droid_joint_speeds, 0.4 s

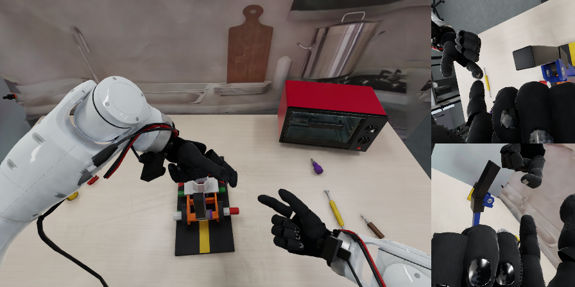R joints -125 -37 89 -126 90 23 0, 338 -122 266, 61 51 60, -22 -62 75, 34, tips -11 -131 195, -3 -180 191, -4 -127 90, 6 -125 86, 10 -127 69. L joints 43 -56 -46 -108 0 44 -69, 336 -19 314, -73 -66 -20, 46 -25 -86, 60, tips -47 121 192, -38 192 188, -11 134 94, -1 132 79, 10 126 67. Camera 93 -15 699, 68 1 -73, 0 -100 -2

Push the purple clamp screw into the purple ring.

[-0.12, 0.25, 0.42, -0.01, -0.20, 0.05, -0.22, 0.58, 0.000, 0.000, 0.000, 0.000, 0.000, 0.000, 0.000, 0.000, 0.000, 0.000, 0.000, 0.000, 0.000, 0.000, 0.000, 0.00, 0.00, 0.00, 0.00, -0.01, 0.00, 0.01, 0.33, 0.000, 0.000, 0.000, 0.000, 0.000, 0.000, 0.000, 0.000, 0.000, 0.000, 0.000, 0.000, 0.000, 0.000, 0.000]
